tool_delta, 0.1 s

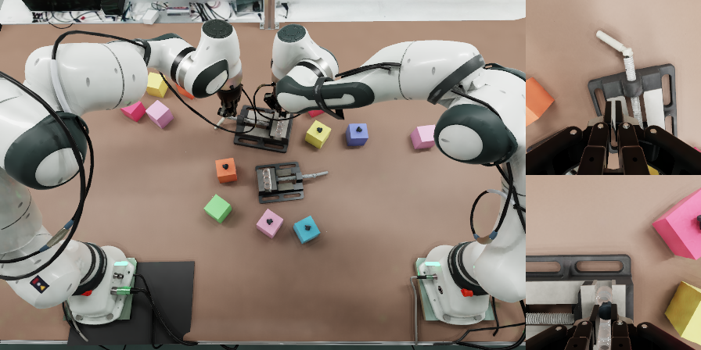R 57 951 590, -1 100 -2, 98 1 -20, 15. L -109 908 568, 0 100 0, 41 0 91, 7. Camera 1035, -1 93 36, 100 1 0

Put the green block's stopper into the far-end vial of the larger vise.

R503495498500500500501 L500500500500500500499
